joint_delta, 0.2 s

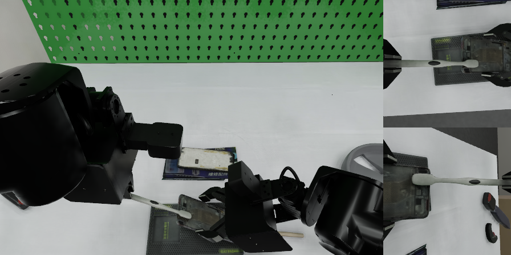R joints -22 -40 59 -99 -21 16 37, 365 -2 62, 9 84 -54, 99 -12 -1, 74. L joints -61 50 -80 -129 -11 74 -82, 364 147 175, -5 -5 -100, -99 9 4, 10. Camera 131 26 580, 70 -2 -71, -2 -100 1

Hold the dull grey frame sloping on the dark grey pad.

R500500500500500500500459 L496501488484494510496493
